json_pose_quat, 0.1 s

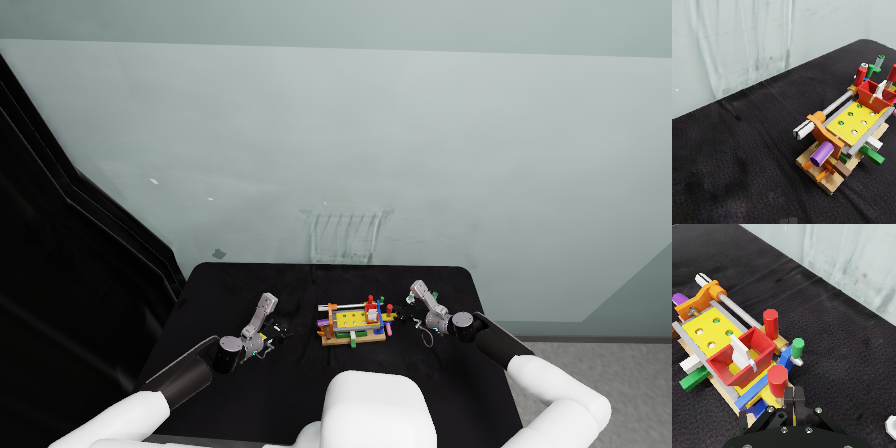R 545 -143 149, 51 70 -50, 81 -59 -1, 0. L 434 235 178, 66 -43 -62, -54 -84 0, 0. Camera -79 65 1197, 70 2 -71, 5 -100 3
{"right": {"position": [0.545, -0.143, 0.149], "rotation": [0.230, -0.774, -0.389, -0.444], "gripper": 0.000}, "left": {"position": [0.434, 0.235, 0.178], "rotation": [0.124, 0.863, -0.253, 0.420], "gripper": 0.000}}

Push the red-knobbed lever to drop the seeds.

{"right": {"position": [0.543, -0.131, 0.154], "rotation": [0.233, -0.771, -0.391, -0.445]}, "left": {"rotation": [0.124, 0.863, -0.253, 0.419]}}
